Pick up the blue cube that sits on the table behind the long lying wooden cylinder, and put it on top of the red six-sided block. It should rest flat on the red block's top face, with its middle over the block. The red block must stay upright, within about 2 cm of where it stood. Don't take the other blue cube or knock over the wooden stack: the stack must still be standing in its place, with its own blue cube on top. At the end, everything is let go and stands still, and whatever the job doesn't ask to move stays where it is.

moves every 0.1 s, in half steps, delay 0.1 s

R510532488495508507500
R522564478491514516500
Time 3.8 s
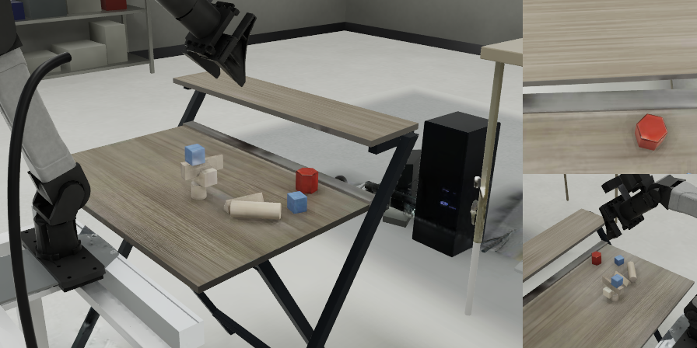C522 R487569521559567546561501421073

R534608463485522527492
R540654454479528539492
R537682448474532547494
R533684445474532547500
R525656451477530541494
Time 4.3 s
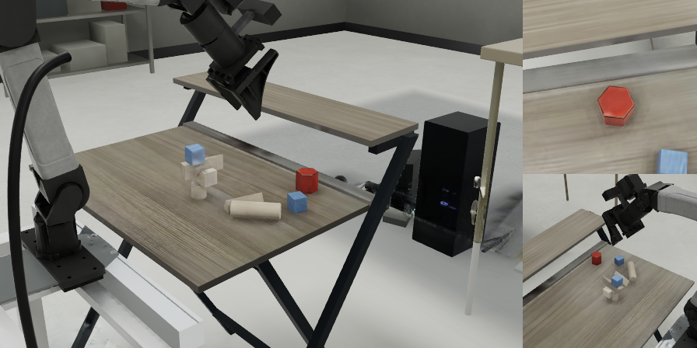C522 R496585515554578532549502413061

R516636454480526536500
R502594469486518525500
R494564477491512518500
R487544484494506511500
R485540484494506511500
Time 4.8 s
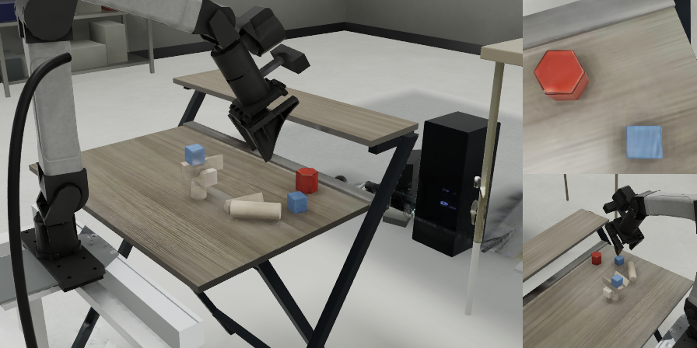C522 R500600510546586520539501408057

R485542484494506511500
R483542483494504513500
R485536486494504511500
R490524492495502507500
R493512497
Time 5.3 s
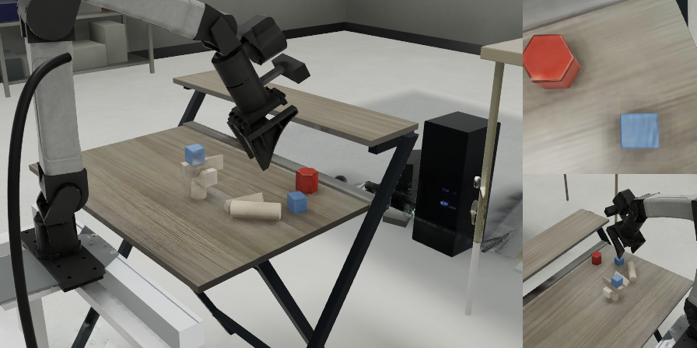C522 R499604508544588518537501407057

R498504498
R498502500
hold
R523514504503498493500
R548526505506498487500
R570548505509496480500
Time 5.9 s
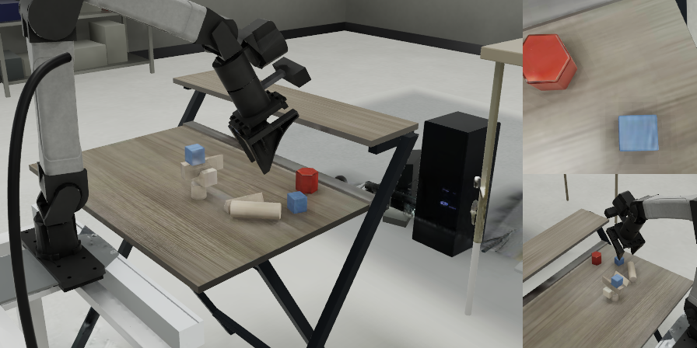C522 R501606509546587518536501407057

R578564502508494478500
R557570502505492483500
R533570504504490489500
R515558505501490496500
R509548506502492500500
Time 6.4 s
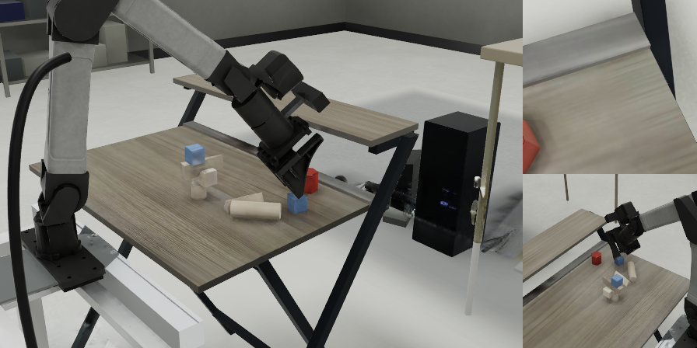C522 R516619510559578522535500406057

R507534505500492500500
R505524505500494500500
R503512504500494500500
R503504504502494500500
R503500504502494498500
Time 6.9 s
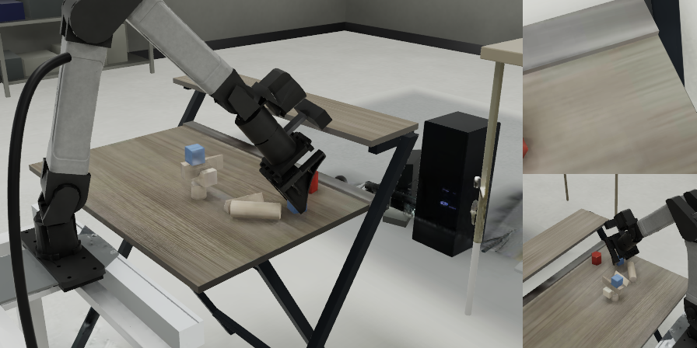C522 R517625510558578523536500407057

R503500504502494498500
hold
R503498504
R503498504
hold
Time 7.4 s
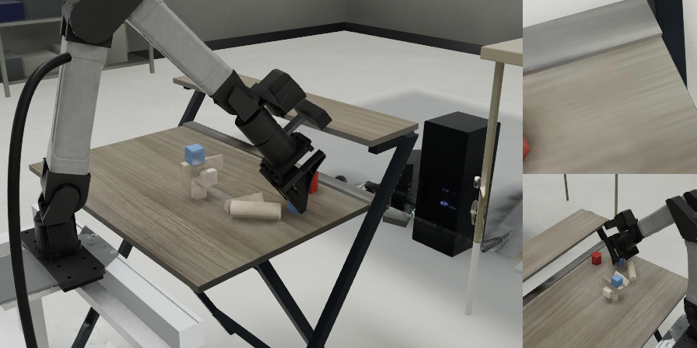C522 R517625510558578524537500407057

hold
hold
hold
hold
R502498500500500500460
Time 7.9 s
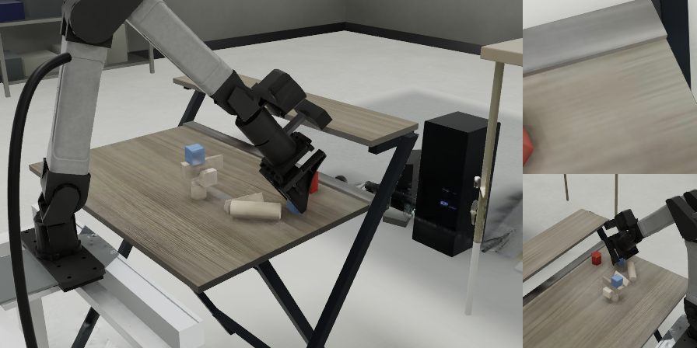C522 R517625511558577525539500408057

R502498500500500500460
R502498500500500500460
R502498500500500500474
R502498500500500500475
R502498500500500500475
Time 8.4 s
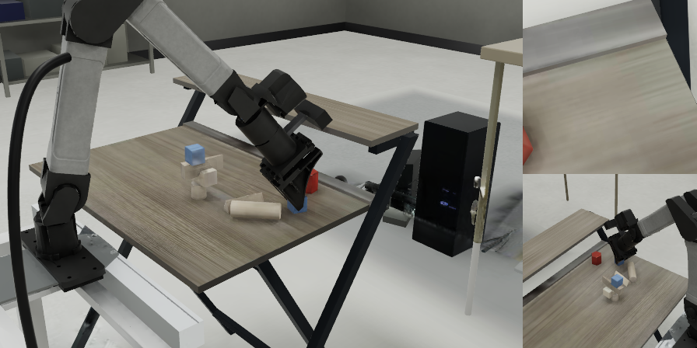C522 R517625511558577525539501408026

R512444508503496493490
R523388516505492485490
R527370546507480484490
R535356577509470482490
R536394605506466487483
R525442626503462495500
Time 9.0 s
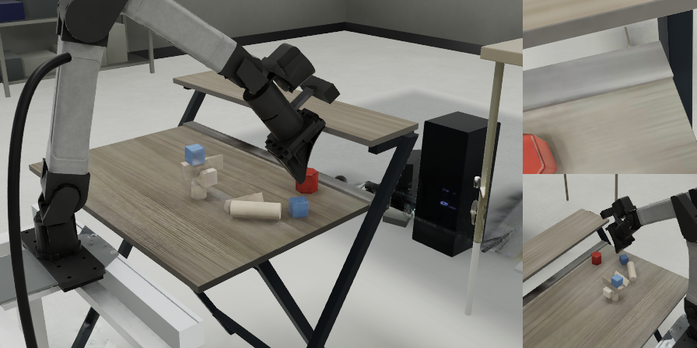C522 R520612515556578529546500411000

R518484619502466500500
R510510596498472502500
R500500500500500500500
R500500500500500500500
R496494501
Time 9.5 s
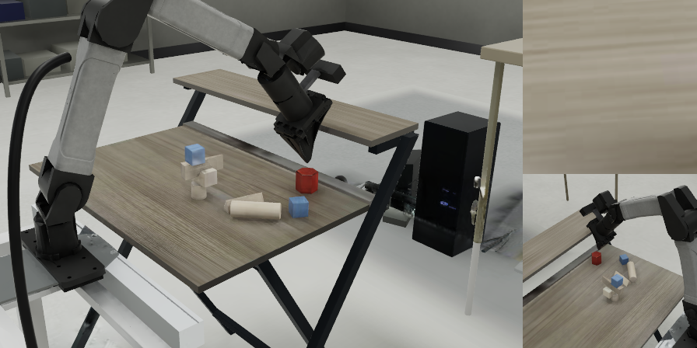C522 R523611530550578537559501419000

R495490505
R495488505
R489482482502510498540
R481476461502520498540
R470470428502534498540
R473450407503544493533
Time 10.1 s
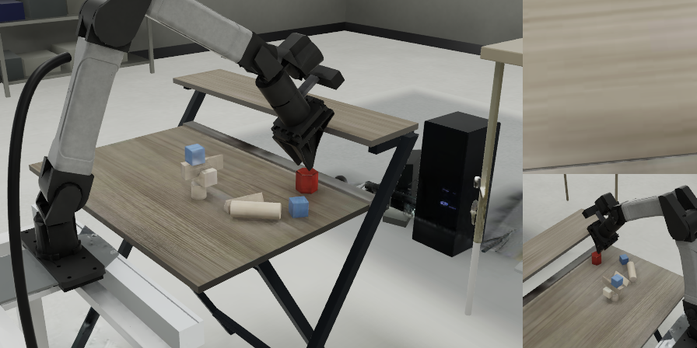C522 R520613527549580535556502417039

R477446396504552489515
R476456393504554489507
R482500414502554491500
R490538433503552493500
R495556464502538498500
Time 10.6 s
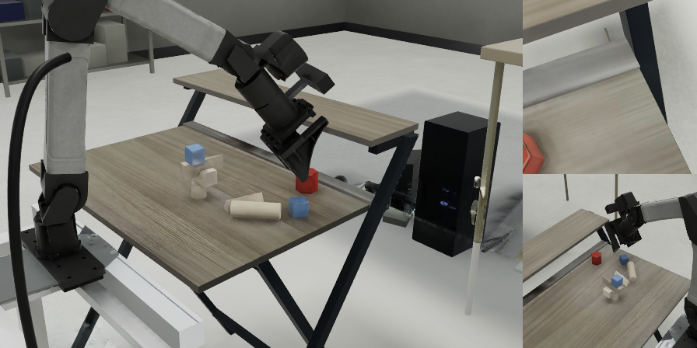C522 R517610509560577520530501405062

R497560482500526500500
R506550497500516500500
R500552500498510502500
R494542501499506504500
R494532501498506502500
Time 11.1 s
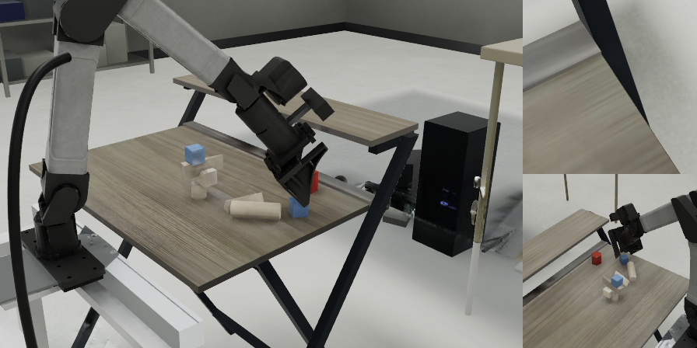C522 R519620506563576513519501402062

R492520499
R491514498
R491510498
R491508498
R491508498
R491508498
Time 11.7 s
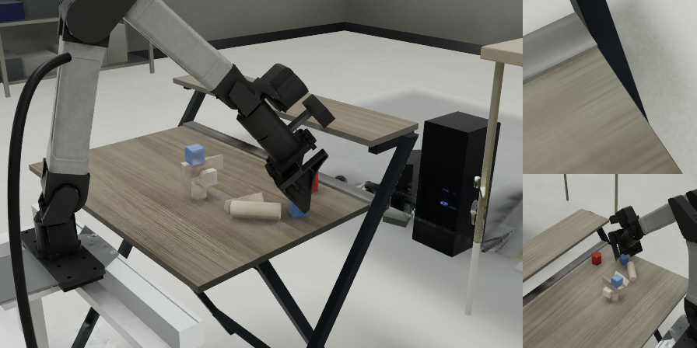C522 R519623506563577512518501402062

R494506499
R496502501
R497500505
R497500505
R497500505
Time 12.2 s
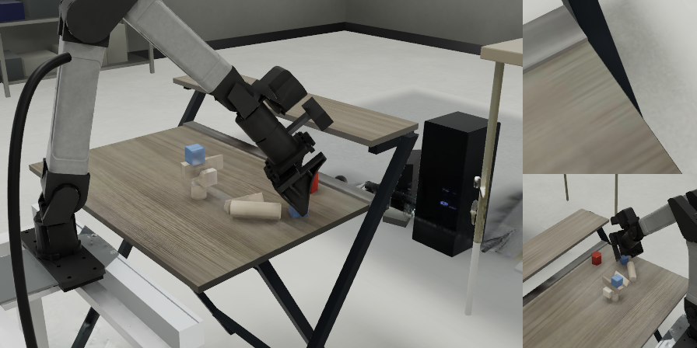C522 R519624505563577510516501401062

hold
hold
hold
R500498502500500500460
R500498502500500500460
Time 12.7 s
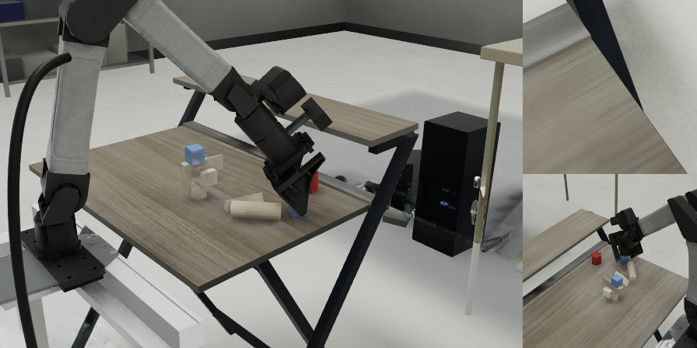C522 R518624506563577511516501401055

R502498500500500500460
R502498500500500500474
R502498500500500500477
R502498500500500500477
R502498500500500500477
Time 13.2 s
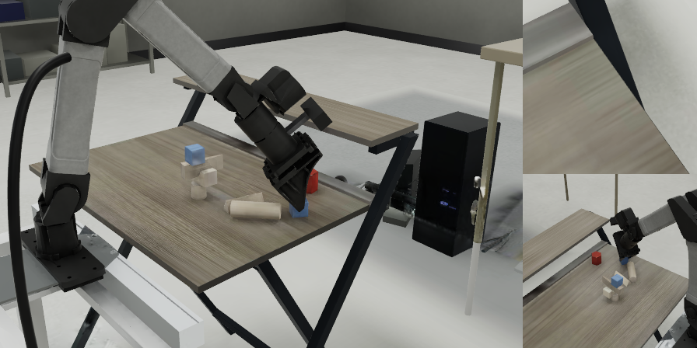C522 R518624506563577511516501401024

R504482501502498498490
R509466502503496495490
R516430507504492489490
R523394512507488484490
R530364541509472480490
R535344569510460476490
R531390592506450487490
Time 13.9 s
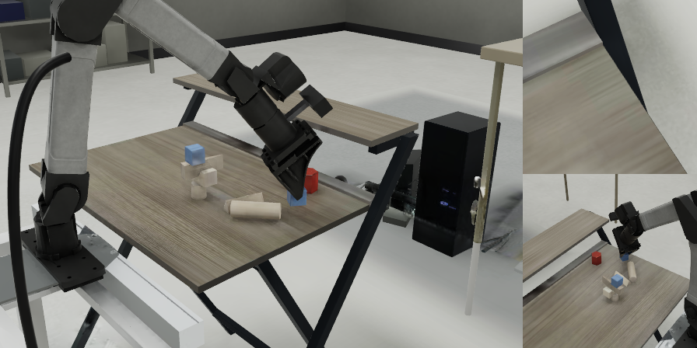C522 R518616507561578514521500402024

R522444608502446498490
R519476616500444500490
R517494617498446502490
R512496599500454500490
R518486586503460495490
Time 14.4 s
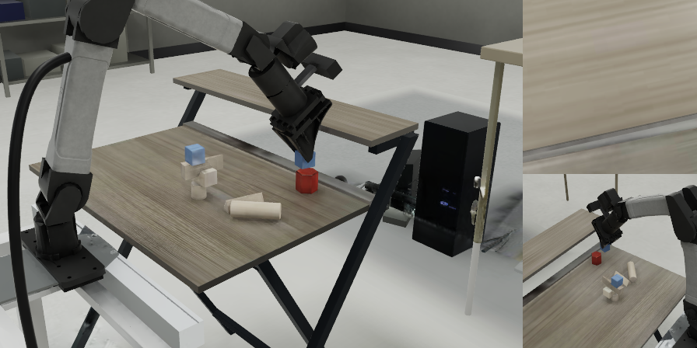C522 R521608527554578531550500413024

R513494546503474495490
R509508517502486498490
R507508503500492500490
R506508501500494500490
R504508501
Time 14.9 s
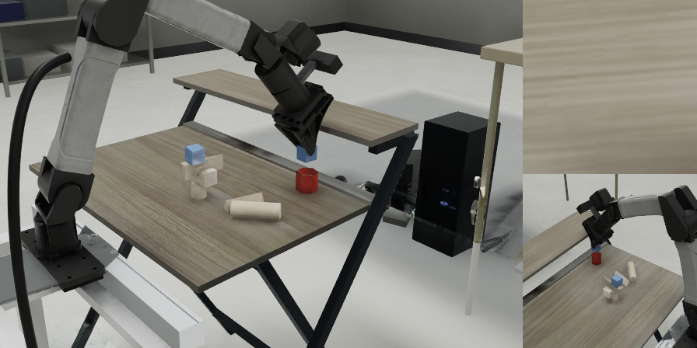C522 R522608534551577538559501419024

R504506501
R504504501
R504504501
R504504501
R505500503
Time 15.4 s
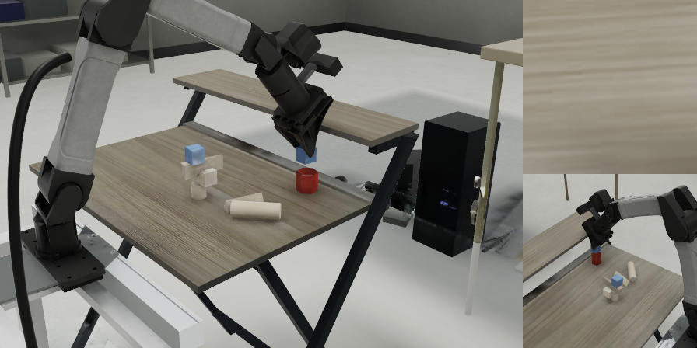C522 R522609534550578539560501420024

R503496504
R505494503
R504494501
R504494501
R504494501
R502494502
R504494501
R502494502
R502494502
R502496502
R502496502
hold
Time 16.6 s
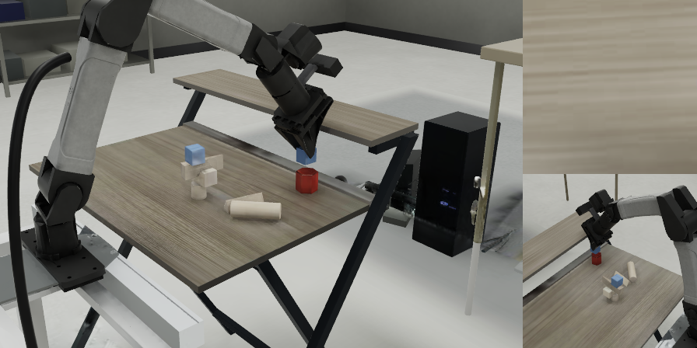C522 R522609534550577539561501421024

hold
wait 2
R500504498
R499510496
R497514496
R493522493
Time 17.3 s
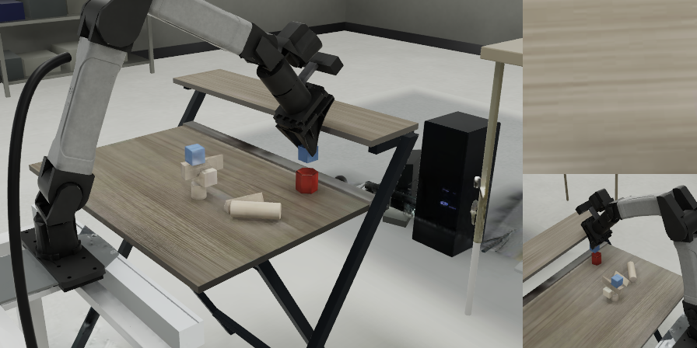C522 R523608535551576540562501421024

R488530492
R486534490497500507490
R482542489495500507490
R479548488496500509490
R477548486494500511490
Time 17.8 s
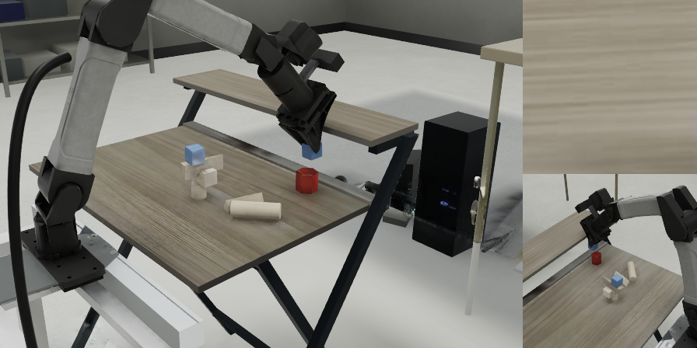C522 R525607536553573542562500421024

R477546484494500511490
R477542486494500511490
R477540486494500511490
R479540486494500509490
R479540486494500509490
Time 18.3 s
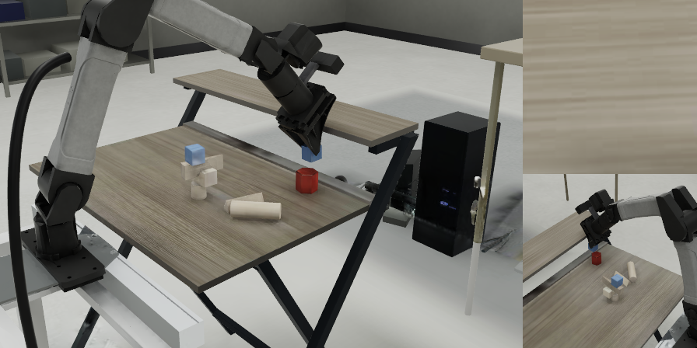C522 R525609536553574542562500421024

R481534487496500509490
R491518494497500505490
R495506497
hold
hold
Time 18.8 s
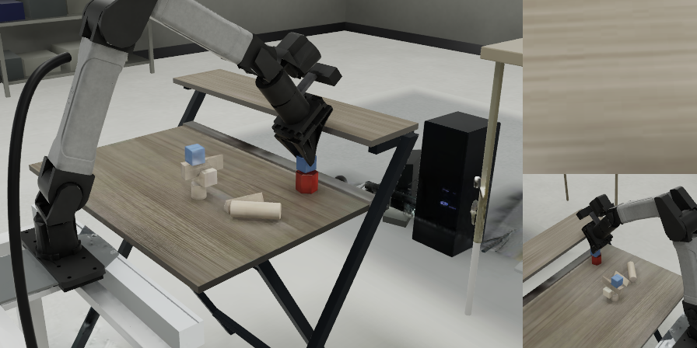C522 R522613534550577540562501421024

hold
R502496500500500500533
R502496500500500500533
R500496500500500500531
R502496500500500500509
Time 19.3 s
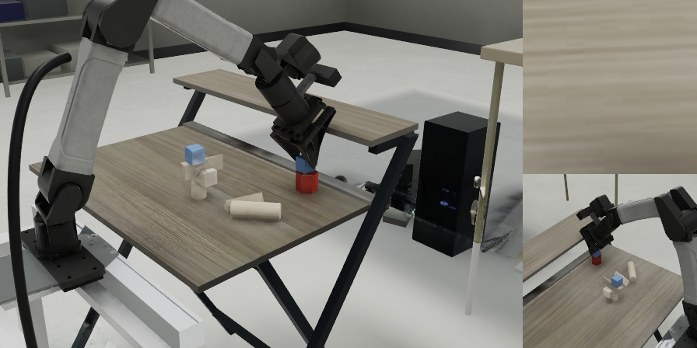C522 R522614534550577540561501421053

R500496500
R502496500
R502496502
R502494502
R504494501
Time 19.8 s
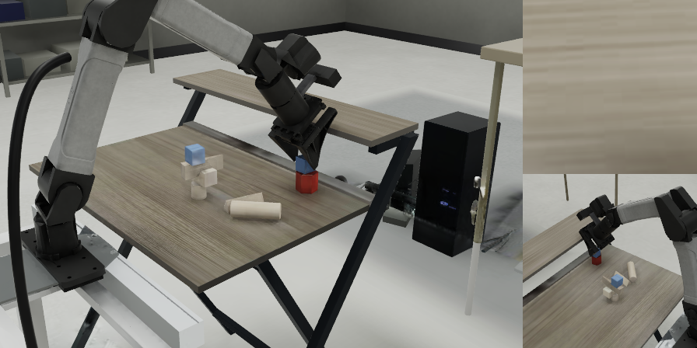C522 R522614534549578539561501421055

R502450502
R504406501
R502364500505500493500
R500336498509500484500
R498368498511500484500
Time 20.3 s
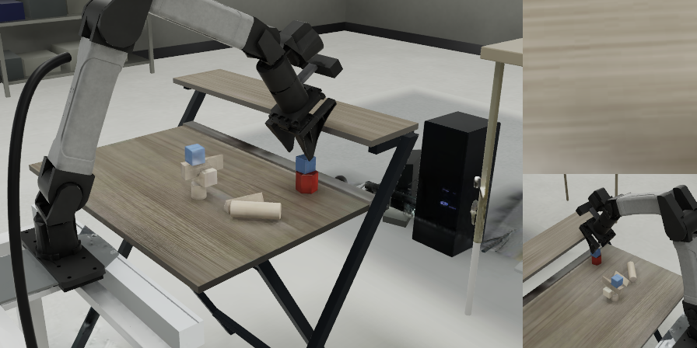C522 R519606532544582536561502421055

R507404503511500482500
R509446504508500488500
R504470501505500493500
R504472501505500493500
R504472501505500493500
R504472501505500493500
R504472501505500493500
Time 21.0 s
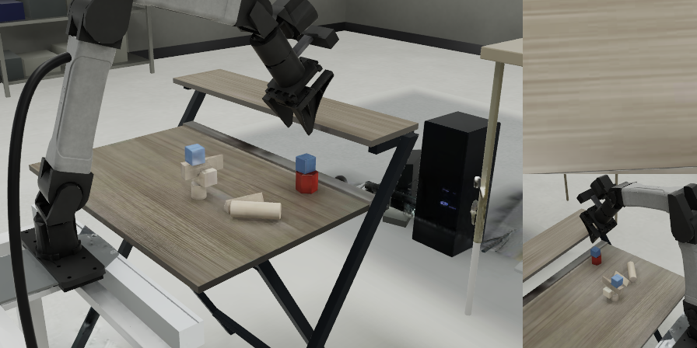C522 R519595532548579538561501421055

R504476501503500495500
R503484504
R503494504
hold
hold
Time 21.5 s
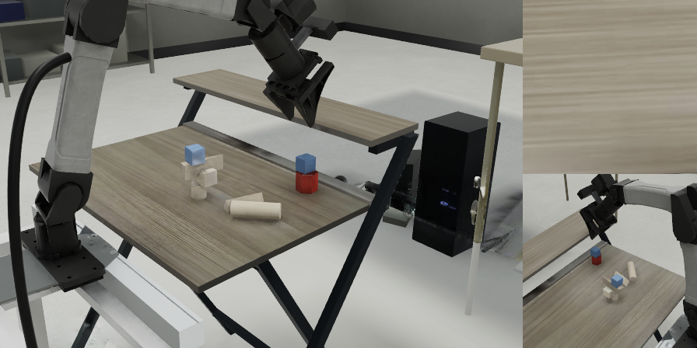C522 R519592532550577540561501421055

hold
hold
hold
hold
R498504500
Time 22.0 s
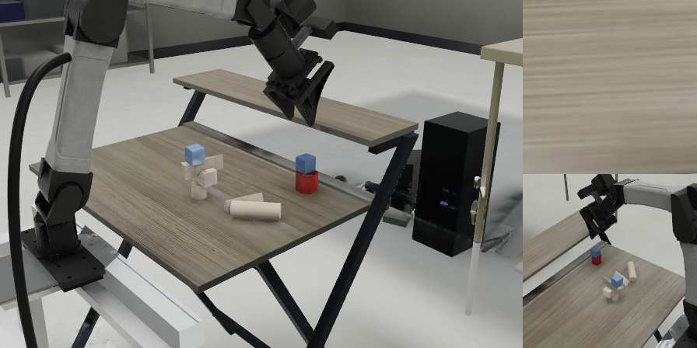C522 R519592532550577540561501421055

hold
hold
hold
hold
hold
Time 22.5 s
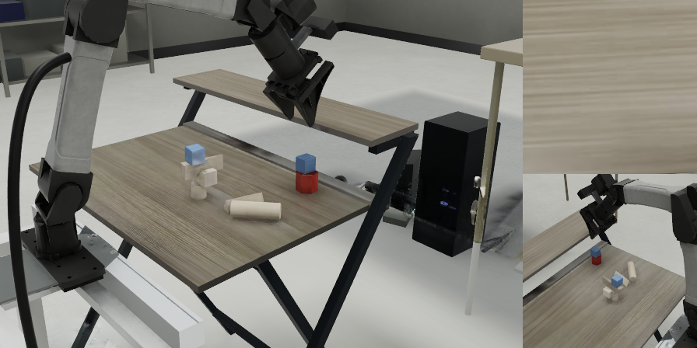C522 R519592532550577540561501421055

done
